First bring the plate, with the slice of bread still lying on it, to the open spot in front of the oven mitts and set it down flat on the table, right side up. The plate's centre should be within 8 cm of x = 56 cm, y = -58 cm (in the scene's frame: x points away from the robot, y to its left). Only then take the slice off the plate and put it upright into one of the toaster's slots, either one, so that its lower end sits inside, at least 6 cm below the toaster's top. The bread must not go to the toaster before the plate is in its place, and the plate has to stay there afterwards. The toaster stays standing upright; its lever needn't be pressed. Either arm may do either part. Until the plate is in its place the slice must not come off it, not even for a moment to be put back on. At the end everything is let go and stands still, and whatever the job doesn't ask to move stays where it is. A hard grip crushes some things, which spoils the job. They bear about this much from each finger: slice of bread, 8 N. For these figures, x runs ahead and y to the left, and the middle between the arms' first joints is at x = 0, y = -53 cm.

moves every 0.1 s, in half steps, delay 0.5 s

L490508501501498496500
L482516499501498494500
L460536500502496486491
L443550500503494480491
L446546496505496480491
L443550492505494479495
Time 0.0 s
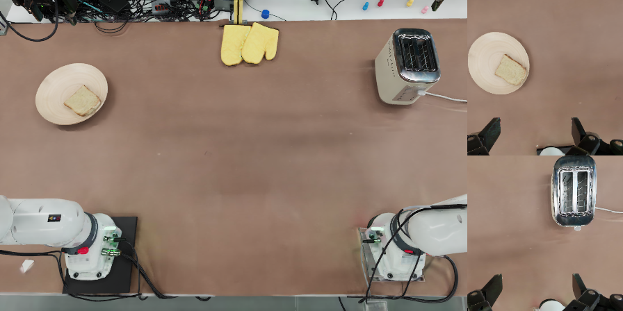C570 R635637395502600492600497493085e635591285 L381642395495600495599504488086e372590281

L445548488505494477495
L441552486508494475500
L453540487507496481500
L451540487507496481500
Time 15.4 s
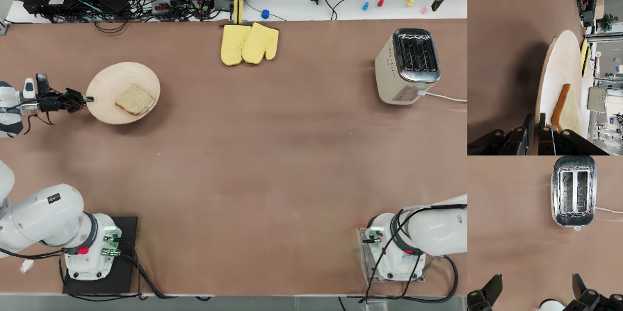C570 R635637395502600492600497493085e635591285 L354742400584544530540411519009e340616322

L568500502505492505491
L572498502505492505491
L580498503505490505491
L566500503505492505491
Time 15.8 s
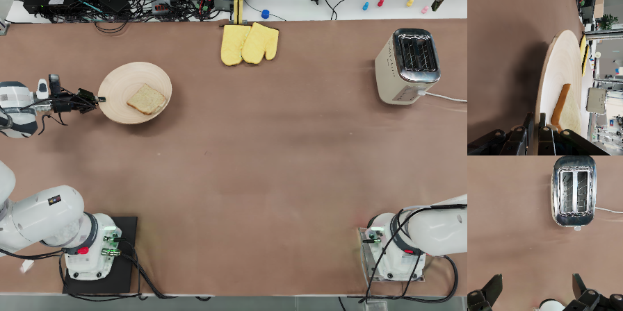C570 R635637395502600492600497493085e635591285 L367742399584544532540410519009e345613321

L568500502505492507491
L570498502505492507491
L578498503505492505491
L564498503503494505491
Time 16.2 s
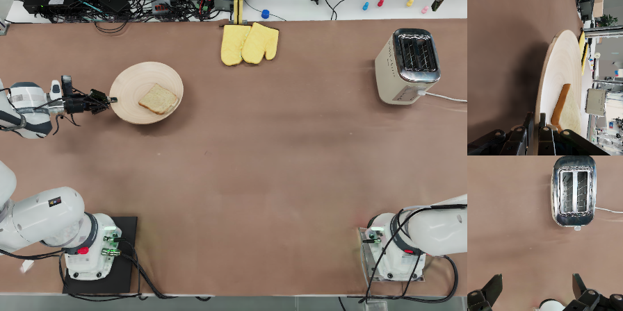C570 R635637395502600492600497493085e635591285 L378742399583544533540410520009e349611320

L566500501503494505491
L570500504503492507491
L578500503505492507491
L564500501505494507491
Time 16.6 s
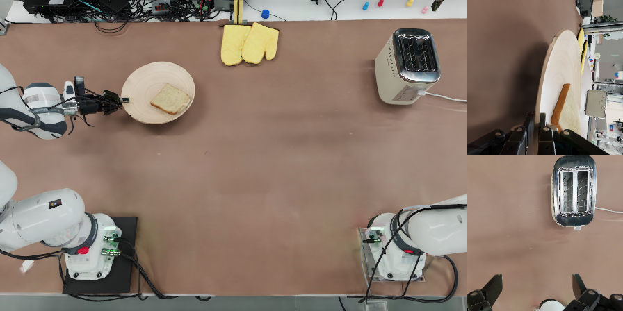C570 R635637395502600492600497493085e635591285 L392743398583544535539410520009e354609320

L569498500505494505491
L570498502503492505491
L578500503503492505491
L564500503503494507491
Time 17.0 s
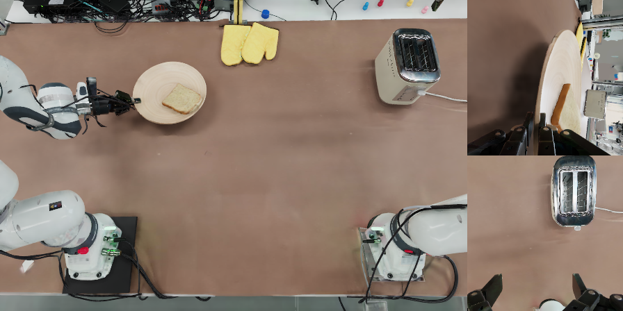C570 R635637395502600492600497493085e635591285 L402743398582544535539410521009e357608320

L568500502503494507491
L570500502503492507491
L581500501503492505491
L564500501503494505491
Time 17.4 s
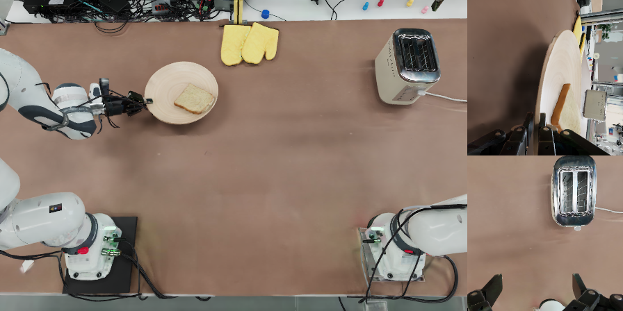C570 R635637395502600492600497493085e635591285 L414743397582544537539410521009e362608320

L569502500503496505491
L570504504503494507491
L580506505503492507491
L568506508503494507491
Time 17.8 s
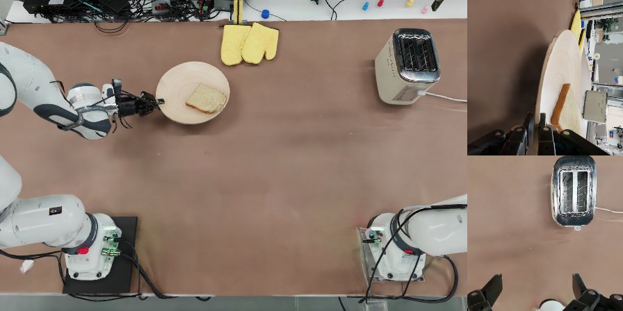C570 R635637395502600492600497493085e635591285 L427743397581544538539410522009e367607321

L575508511503494505491
L577510513503494505491
L587512516503494505491
L573516514501494504491
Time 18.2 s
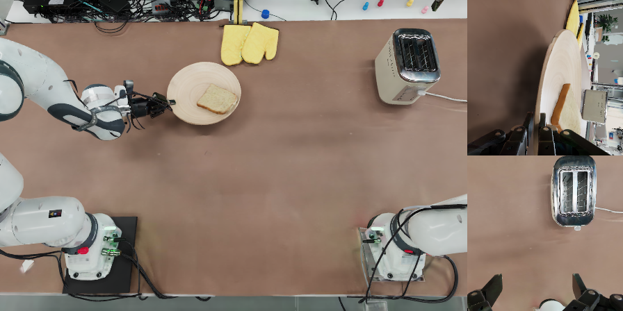C570 R635637395502600492600497493085e635591285 L437742395581544539539410522009e371607320

L579520515501494504491
L583524516501494504491
L591526515501494504491
L571524514499496504491
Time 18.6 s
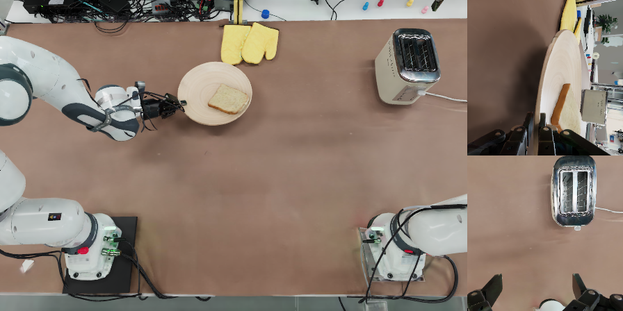C570 R635637395502600492600497493085e635591285 L450741394580544541539410522009e376607320

L571530514499496504491
L564532515501494506491
L562534517501494506491
L551532513501496506491
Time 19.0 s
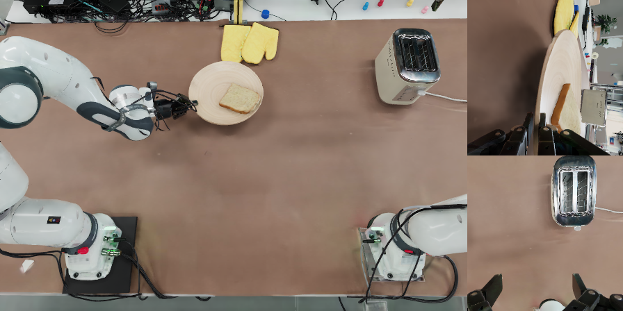C570 R635637395502600492600497493085e635591285 L462741394579544542538410522009e381609321

L545534512499496504491
L536536513499496504491
L533536513499494504491
L531536512499496506491
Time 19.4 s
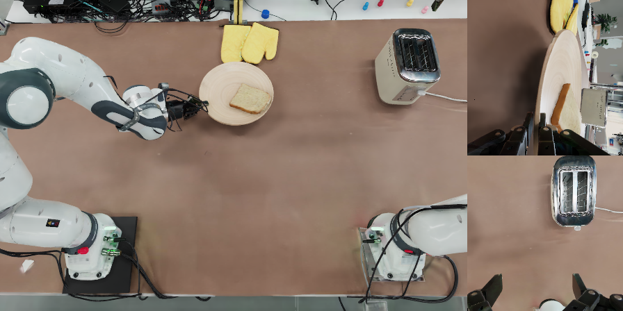C570 R635637395502600492600497493085e635591285 L470742393579544543538410522009e384611323

L525530512501496506491
L518532513501496506491
L514532512501496506491
L512536512499496506491
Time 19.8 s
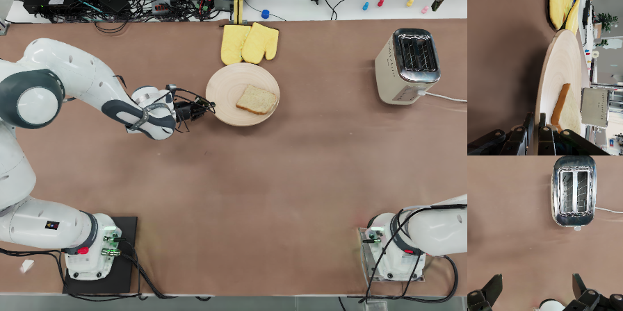C570 R635637395502600492600497493085e635591285 L476744393579544543537410523009e387614325

L510534512499496506491
L510534512501496506491
L508534511501498506492
L507530511
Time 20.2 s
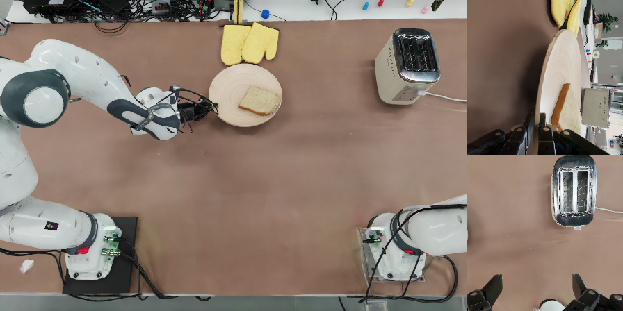C570 R635637395502600492600497493085e635591285 L479746393579544543538410523009e389616327

L507526511
L507522511
L507520511
L508520511
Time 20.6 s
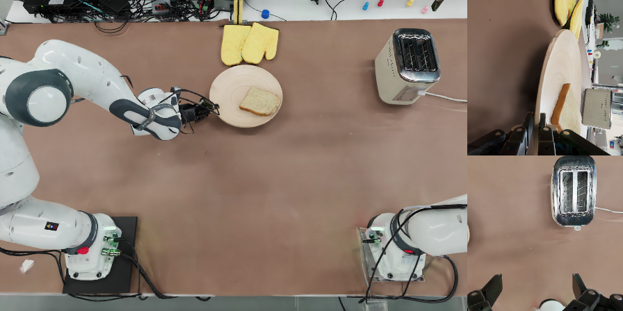C570 R635637395502600492600497493085e635591285 L479748393579544543538410523009e389617328

L507518509
L505518507
L503516507
L503514507
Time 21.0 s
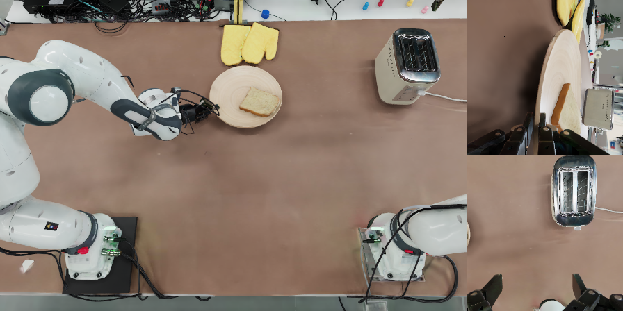C570 R635637395502600492600497493085e635591285 L479749394578544543538410523009e389618328

L503514507
L503514507
L503512507
L501512504
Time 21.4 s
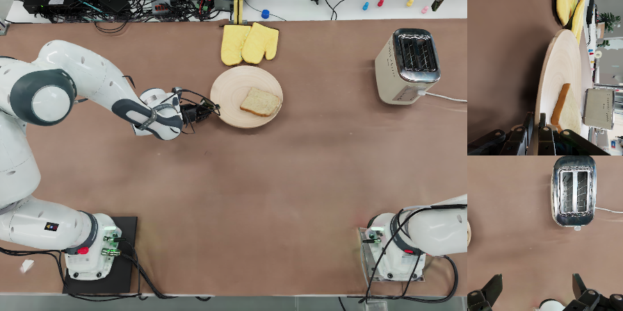C570 R635637395502600492600497493085e635591285 L480750394578544543538410523009e390618329

L498512502
L496512499
L496510499
L496510499
L496510499
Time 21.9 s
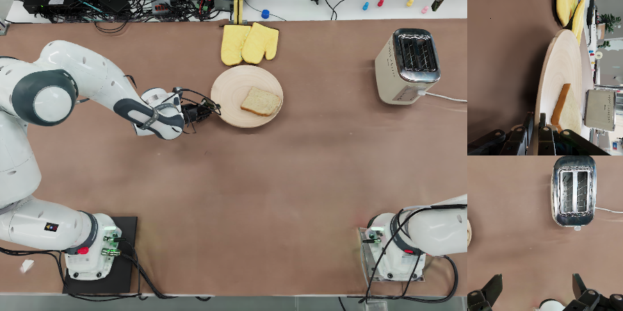C570 R635637395502600492600497493085e635591285 L480750395578545544539411522009e390619329

L496510499
L496510499
L496510499
R492510499501502504500 L496510499498498502523
R482520495503502508500 L496510499498498502523
R463542493506506517493 L490506497500498502523
R445562488508510525493 L485500492500500500511
R448558480509510523493 L484496488
R443562472510510528495 L475488480
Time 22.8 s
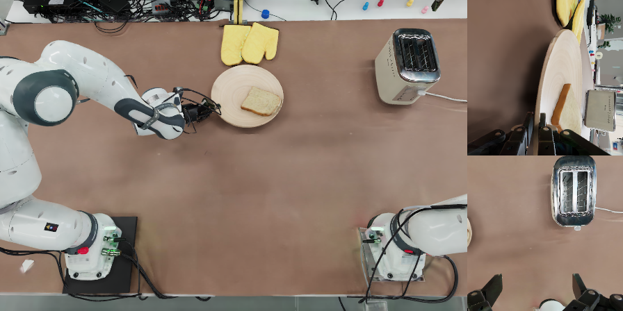C570 R635637395502600492600497493085e635591284 L480750395578545544539411523009e390619329

R436562467512512530500 L467478473500504500500
R426566463514512532500 L458468466
R440554465510510526500 L460464468
R438556465510512528500 L458444466500508500500
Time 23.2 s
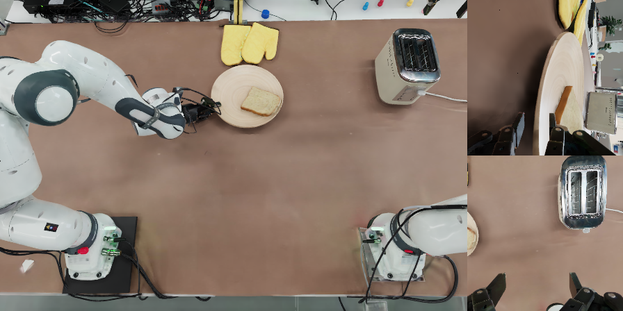C570 R631643397496600494600503492078e636591283 L480751396577546545539411523032e391619329

R434556466512512530500 L461428462500512502500
R428564467514514532500 L459418460500516502500
R442552469510510526500 L465428461498514502500
R440554467510510526492 L473422462497516504514
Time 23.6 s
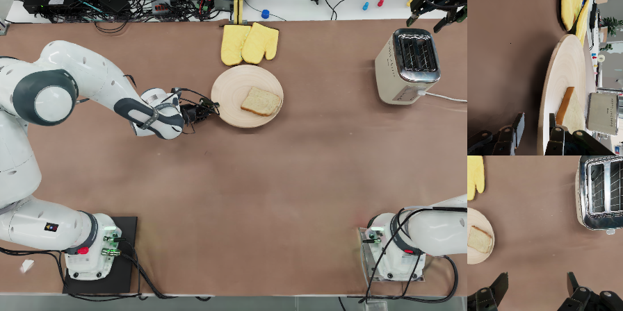C570 R624653396484599499598516488073e638590277 L478751395576546545540411524032e390618329

R436554469510510528492 L481420465497520506514
R432560470512512532493 L486414468497524508513
R445548472510508526500 L486428472497520506500
R448550470512508526500 L493436477497522508517
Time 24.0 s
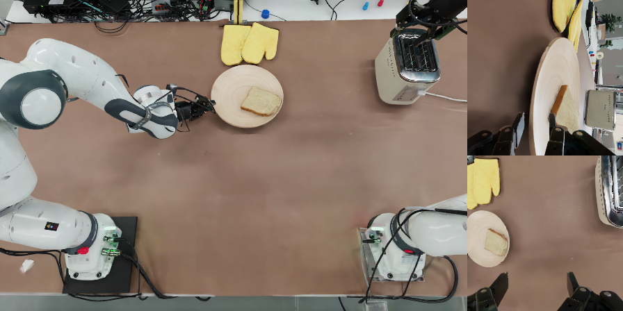C570 R616662394471596505594529485073e640590271 L474744394577547543542412521032e388613324

R443550472514508528500 L501444480497526510517
R435556473516508533500 L508446485496528512516
R449546473512506526500 L505456493497522510500
R451548473512506526492 L514460502497522510517
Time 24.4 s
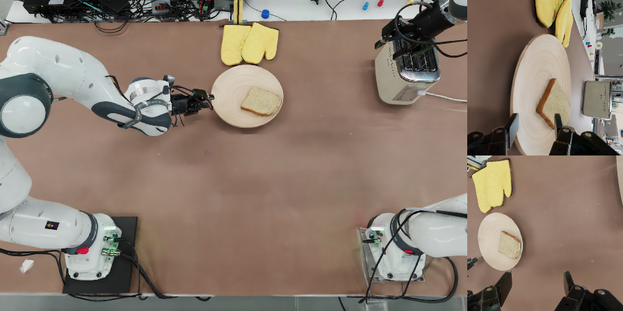C570 R606673391459591510588542480066e641590266 L474732394579549536546413517046e386607317

R449548475512508528492 L520468505496526512517
R441554475514510530493 L527468508496528514516
R455544475513508524500 L521478507498522512500
R455550475511508524500 L527484510498522512506
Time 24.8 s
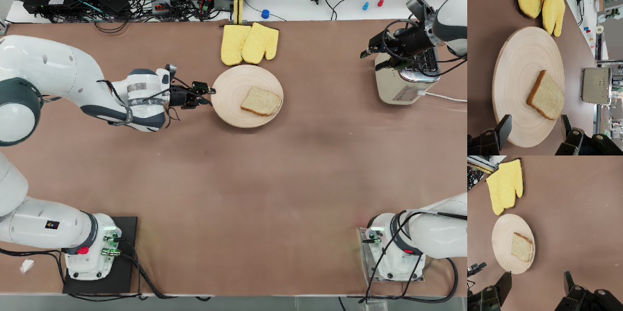C570 R598682390448584517581554479066e643590265 L477725393581552526551415511063e385604313

R452552479512508526500 L533492509496526514506
R446560482514510528500 L540494514496530516506
R462556486509508520500 L533500513494524511500
R461564488508508517492 L534510515495524509500
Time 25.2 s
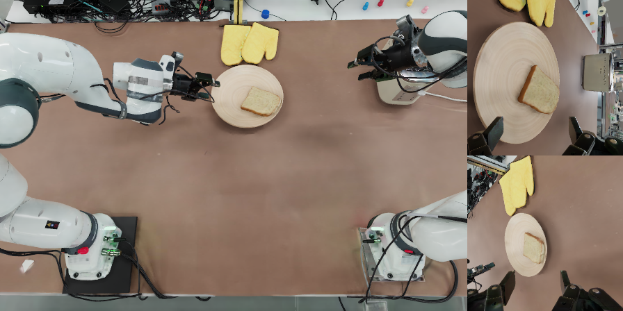C570 R590690387439575523572566478058e644590266 L481719396581556517556417504080e386604313

R454566493509508520492 L532520515494526511500
R448572495513510522493 L538524518494530513500
R461564492508506517500 L530522516494524511500
R459566492508506517500 L531530521494526511500
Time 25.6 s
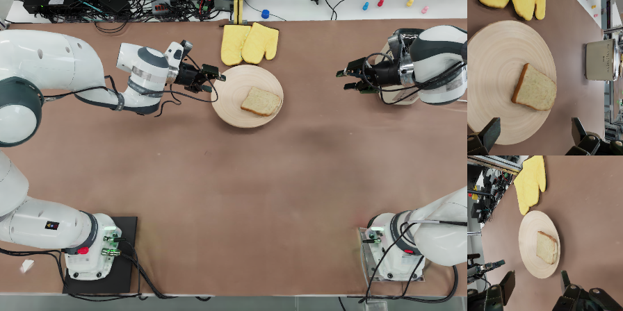C570 R582697384429564530561577479058e644590269 L486715399579561507561421497086e387605315

R454564495509508521500 L531540521494528513500
R446570494512510526500 L537546523494530515500
R459562492509506520500 L529540520494524513500
R465572493508506517500 L531548523496524514500
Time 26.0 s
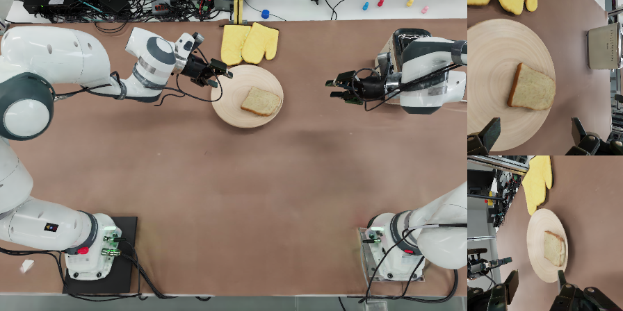C570 R574706382424554536551584480051e640590276 L492716402576564498564424489086e390610319

R464574497510508518500 L529556522496528516500
R460576496511510520500 L531560523495530518500
R467586493508508515500 L533574521495532518500
R471594492507506511500 L534590517495532518500
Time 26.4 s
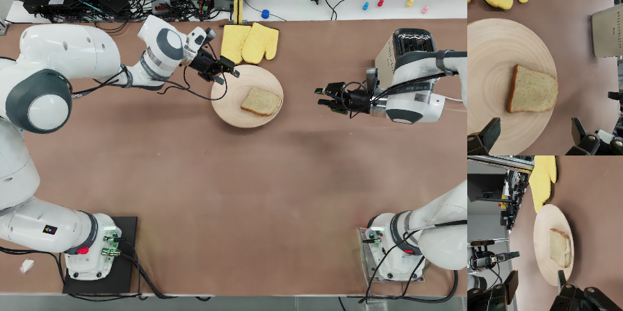C570 R566715381420543541539590482051e631592285 L498720405572568488565427481086e394617325

R480576495505504507500 L525584512496526516500
R488558502 L521582505494518513500
R493538509 L516574498496514514500
R496522514 L511564493496510514500
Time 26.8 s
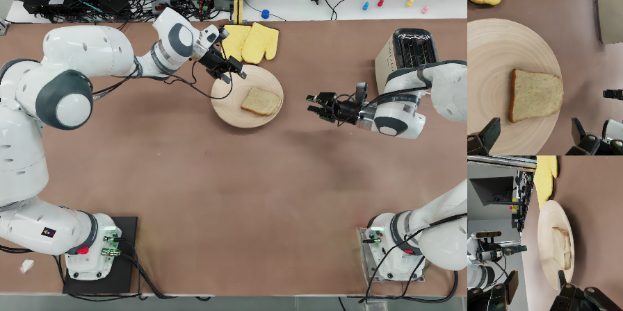C570 R561722380418534546530594484051e622595295 L503725407567571480566430472086e398625331

R498512512 L505548493496508512500
R499506510 L501538490496506512500
R499504508 L497532492497504510500
R499502508 L495528491497504510500
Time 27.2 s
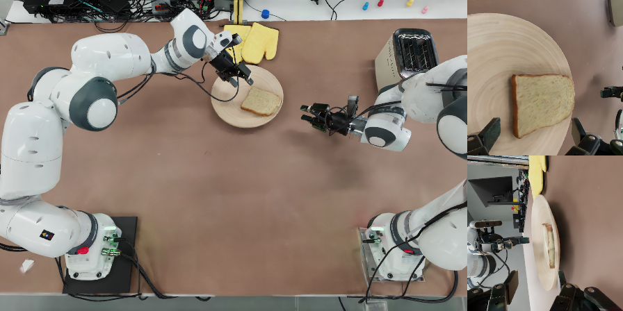C570 R558735378417530547526595484051e611602305 L510738408561574471564433464086e405640336

R499502506 L493526491497502510500
R499502506 L493524493497502510500
R499502506 L491522495497502510500
R499502506 L490522497497500510500
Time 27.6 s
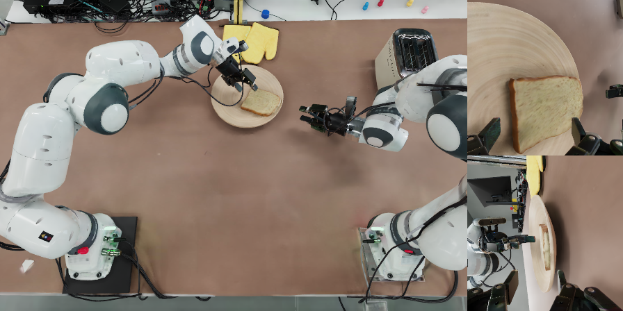C570 R558736379417530547526595484051e609603307 L514743407559575470564433462086e408646337

R501502506 L493522495497500510500
R501502506 L493522495497500510500
R501502504 L490520499497500510500
R501500504 L488516500499500510500
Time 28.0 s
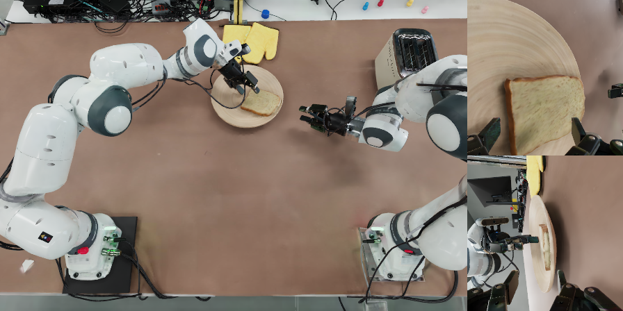C570 R558736379417530547526595484051e609603307 L515745405559574469564433461086e409648337

R501500504 L484514502499500510500
R501500504 L482512501499500510500
R501500504 L481512503499500510500
R501500504 L481512503499500510500
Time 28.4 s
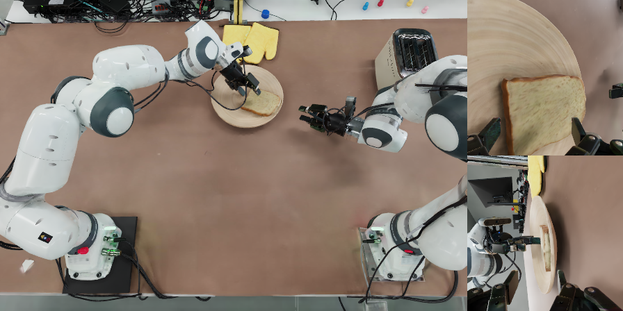C570 R558736379417530547526596485051e608604307 L517747404559574468564433462086e410649337

R501500504 L481512503499500510500
R502500502 L482512501499500510500
L482512501499500510500
L486510502497500508500
L486508500497500506500
L488508500497500506500
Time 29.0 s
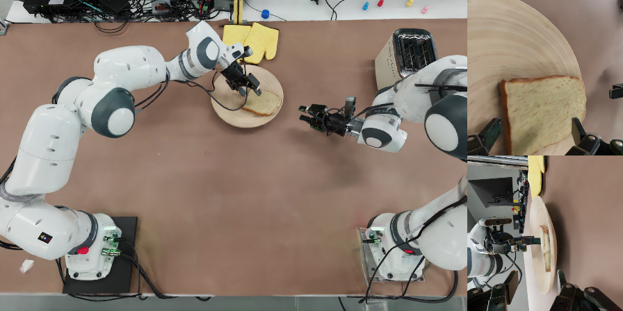C570 R558736379417529548525596485051e608604307 L517747404559574468564433462086e411649337

L486508500497500506500
L488508500497500506500
L488506500497500506500
L488506500497500506500
